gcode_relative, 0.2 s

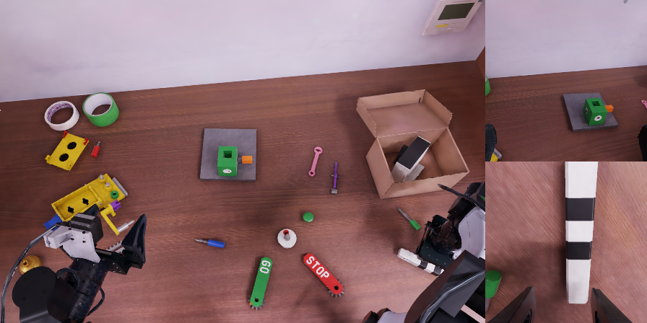R 176 -419 62, 2 -1 -100, -81 59 -2, 38. L 244 215 291, 93 -34 -16, -33 -94 12, 94. Camera -1 1 919, 47 -3 -88, -9 -100 -2

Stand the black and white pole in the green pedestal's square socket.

T1 G91 G1 X0.0 Y0.0 Z0.0 A0.0 B0.3 C0.1 S37.8
